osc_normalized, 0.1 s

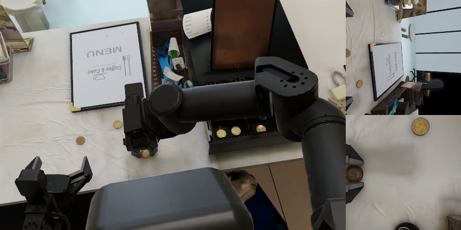R 387 38 13, 1 0 -100, 1 -100 0, 28. L 354 224 136, 95 -15 -27, -15 -99 0, 107. Camera 7 -9 891, 48 -5 -88, -14 -99 -2

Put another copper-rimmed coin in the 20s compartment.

[-0.010, -0.007, 0.051, -0.001, 0.005, 0.001, 1.00, 0.000, 0.000, 0.000, 0.000, 0.000, 0.000, -1.00]
